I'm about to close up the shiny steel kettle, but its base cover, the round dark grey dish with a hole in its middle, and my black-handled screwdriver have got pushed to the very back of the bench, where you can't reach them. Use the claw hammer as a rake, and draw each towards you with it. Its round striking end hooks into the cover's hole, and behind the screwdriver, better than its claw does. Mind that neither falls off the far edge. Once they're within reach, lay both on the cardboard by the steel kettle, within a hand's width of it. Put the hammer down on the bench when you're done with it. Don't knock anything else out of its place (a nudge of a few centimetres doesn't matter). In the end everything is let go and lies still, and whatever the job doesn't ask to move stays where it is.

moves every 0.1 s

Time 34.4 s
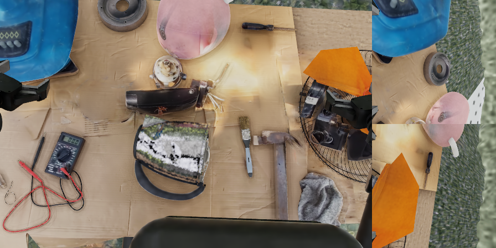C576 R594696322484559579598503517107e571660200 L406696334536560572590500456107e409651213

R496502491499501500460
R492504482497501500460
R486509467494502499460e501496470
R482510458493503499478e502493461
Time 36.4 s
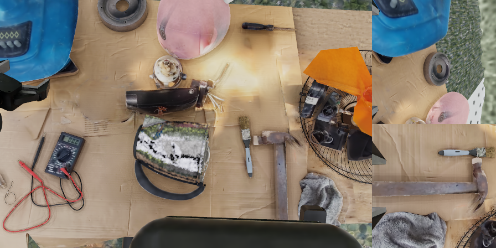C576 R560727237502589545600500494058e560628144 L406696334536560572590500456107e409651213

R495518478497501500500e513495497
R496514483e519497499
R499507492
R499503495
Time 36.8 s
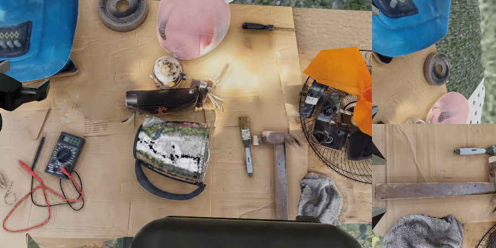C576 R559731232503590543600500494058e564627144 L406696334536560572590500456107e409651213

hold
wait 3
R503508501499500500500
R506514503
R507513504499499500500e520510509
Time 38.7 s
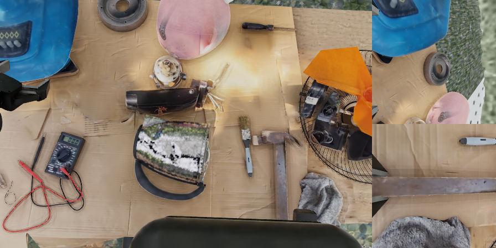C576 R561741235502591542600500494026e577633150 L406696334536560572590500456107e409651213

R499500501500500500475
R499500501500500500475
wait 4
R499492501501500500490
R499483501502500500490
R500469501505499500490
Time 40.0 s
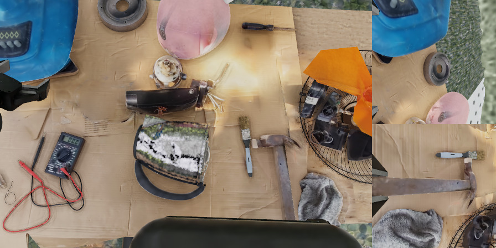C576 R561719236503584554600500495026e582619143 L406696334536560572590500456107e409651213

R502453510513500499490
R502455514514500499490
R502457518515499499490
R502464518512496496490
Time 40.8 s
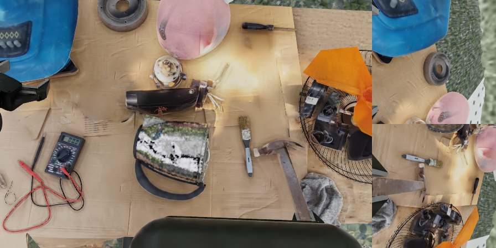C576 R562697244504568573597481512026e591608141 L406696334536560572590500456107e409651213

R498490508503484483490
R497490509502484483490e518503511
R497489510502484483490
R497488510503484483490
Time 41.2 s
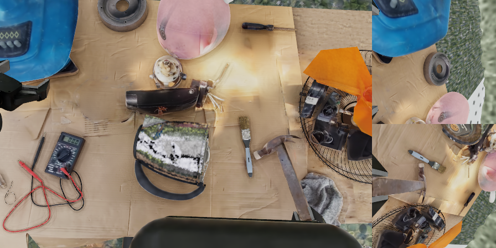C576 R562695246504567574586460531026e598609145 L406696334536560572590500456107e409651213

R497489510503484482490
R497489511503484482490
R497490511502485482490
R496490514503485482490
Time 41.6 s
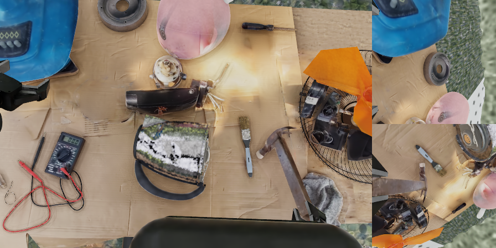C576 R561692248504565576564440548026e607612153 L406696334536560572590500456107e409651213

R496490517504485482490
R495489524506485482490
R494487530508485482490e506526528
R493486534509486483490e503525527
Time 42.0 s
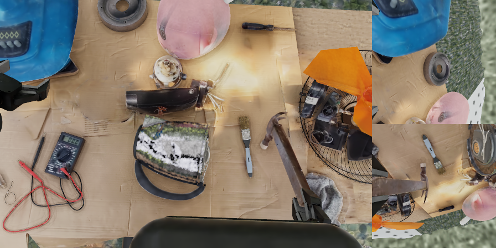C576 R560689257504560580530423556026e612621165 L406696334536560572590500456107e409651213

R494486534510487483490
R495488528508489487490
R496488522507492491490
R499491513505496495490
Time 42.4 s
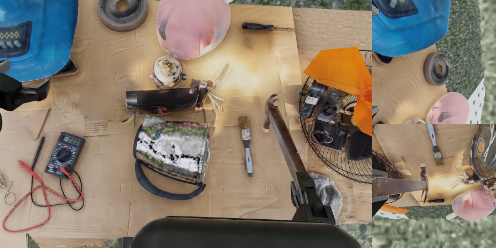C576 R558687265502554584510416554026e614627173 L406696334536560572590500456107e409651213

R500492508504499498490
R501494505
R501493506
R501493506
R501493506
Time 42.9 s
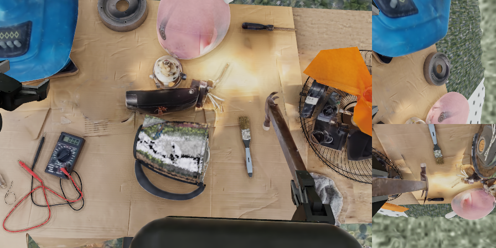C576 R558687265503554584508416553026e614627174 L406696334536560572590500456107e409651213

R500494505
R500496503
R500498502
hold
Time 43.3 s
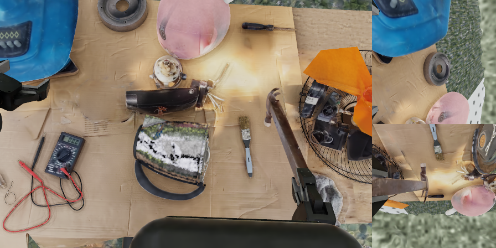C576 R559685266503552585508415552026e613628174 L406696334536560572590500456107e409651213

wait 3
R499501509502500500490
R498502518503500499490
R499504532506500498490
R498506542508500497490
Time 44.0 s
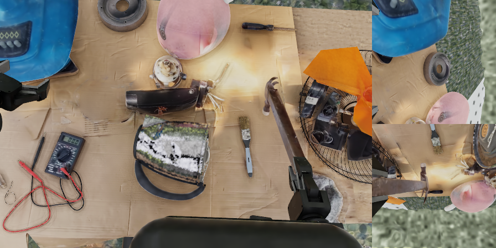C576 R558687275503547588507412547026e611633177 L406696334536560572590500456107e409651213

R498506553511500496490
R497507559512500496490
R498507561511500497490
R499508560510501497490
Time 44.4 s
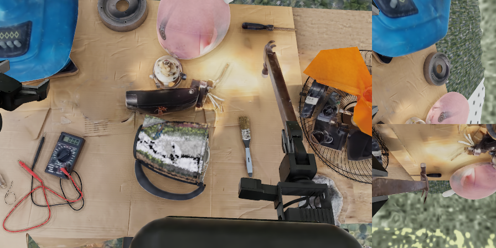C576 R557690297505534594502406534026e603644187 L406696334536560572590500456107e409651213

R500509557509501497490
R500510554508500498490
R501511550506500499490
R502511547505501500490
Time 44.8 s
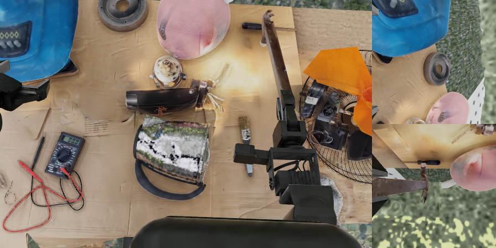C576 R556695317505525597500403525026e596651199 L406696334536560572590500456107e409651213

R502512546505501500490
R502512545504501500490
R503511541504501500490
R503509537504500500490
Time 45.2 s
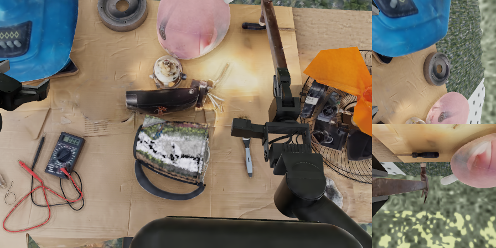C576 R557701333505520598501402520026e589655210 L406696334536560572590500456107e409651213

R502507528
R502505521
R501502511
R501500505e494502501
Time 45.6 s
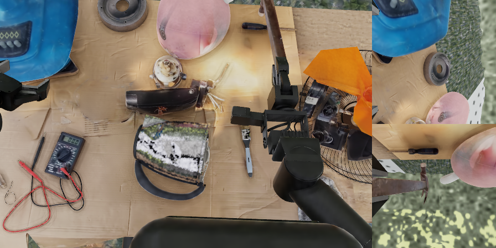C576 R557702340505518598500402518026e586655216 L406696334536560572590500456107e409651213

Re496502498
hold
R501502499
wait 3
R501507500501501499490
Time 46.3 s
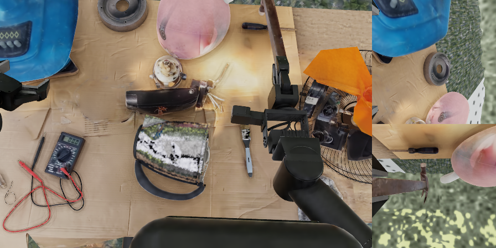C576 R558703340506518598500402518026e585656216 L406696334536560572590500456107e409651213

R501514500
R500519501
R499521502
R499518500
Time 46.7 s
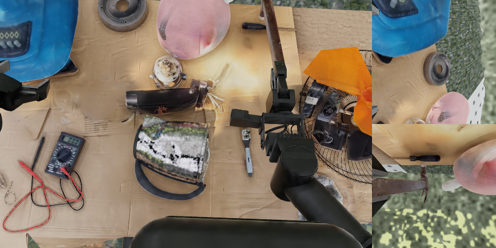C576 R559710340507518598500402518026e582657217 L406696334536560572590500456107e409651213

R499514498
R498507493
R497504489
R497503482
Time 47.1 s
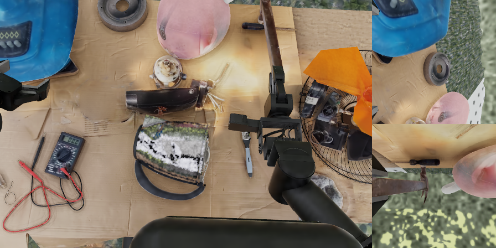C576 R558712337507517598500401517026e581657216 L406696334536560572590500456107e409651213

R498502479
R498502476
R498502475
R498502474
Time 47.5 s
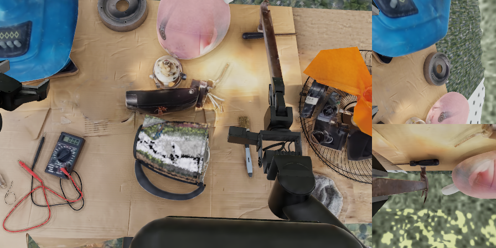C576 R557712329507517598500401517026e583657209 L406696334536560572590500456107e409651213

R498502474
R498503474
R498503476
R498502483
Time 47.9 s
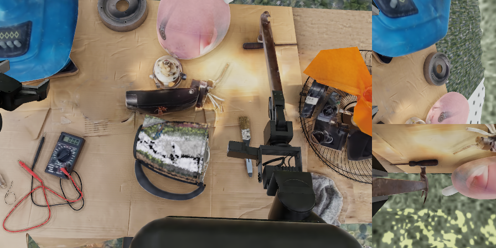C576 R556713320507517598500401517026e584657203 L406696334536560572590500456107e409651213

R498502486
R498502486
R499502486
R499502488
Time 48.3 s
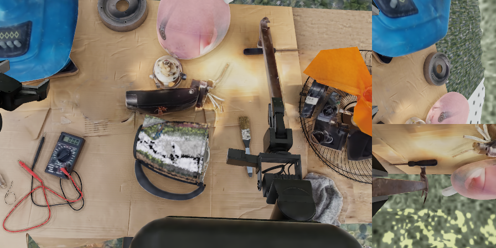C576 R556713316507517598500401517026e585656199 L406696334536560572590500456107e409651213

R499502492
R499502492
R499502491
R499502490
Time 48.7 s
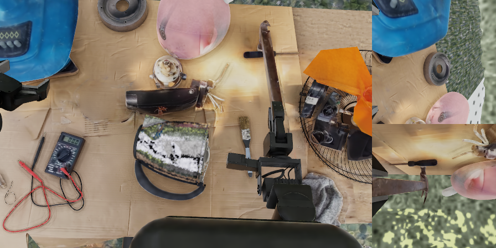C576 R556713313507517598500401517026e585656198 L406696334536560572590500456107e409651213

R499502491
R499502494
R499502497
R499502498
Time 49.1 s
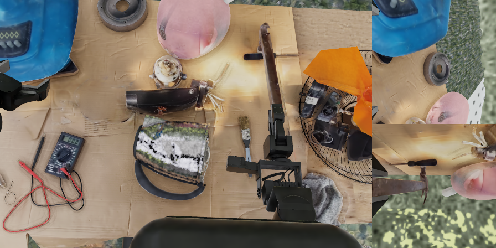C576 R555713312507517598500401517026e585656197 L406696334536560572590500456107e409651213

R499502498
R499502498
R499502498
R500501499
R500501499
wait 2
R502501501
R504501503
R505501499
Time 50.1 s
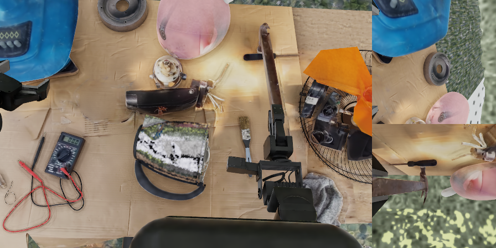C576 R555713312506517598500401517026e586655197 L406696334536560572590500456107e409651213

R505501495499500501490
R505501487
R504501481
R503501476
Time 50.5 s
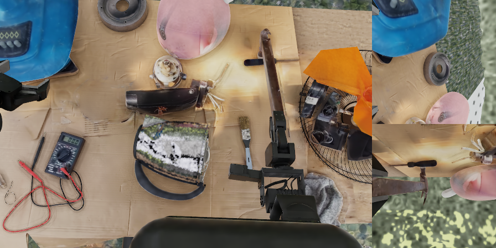C576 R556713306505518598501402518026e588654193 L406696334536560572590500456107e409651213

R502501475
R502501475
R502501474
R502501474
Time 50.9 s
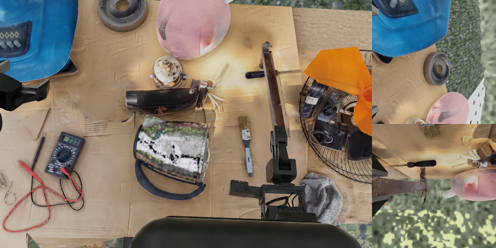C576 R556713296506518598501402518026e589652186 L406696334536560572590500456107e409651213

R501501474
R501500475
R501500475
R501495484
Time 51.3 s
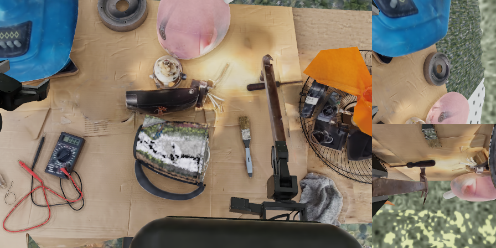C576 R556713287506518598501402518026e591649180 L406696334536560572590500456107e409651213

R501490493
R502476503499499499490
R503463508498499499490
R503459509499499500490
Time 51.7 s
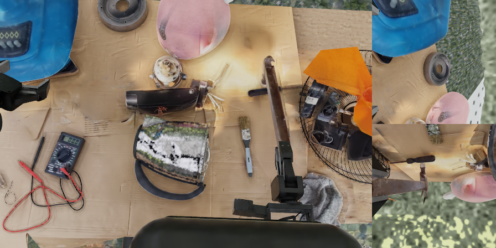C576 R556705286505524597500403524026e595646178 L406696334536560572590500456107e409651213

R502460508500499500490
R502475506
R501486505
R501494503
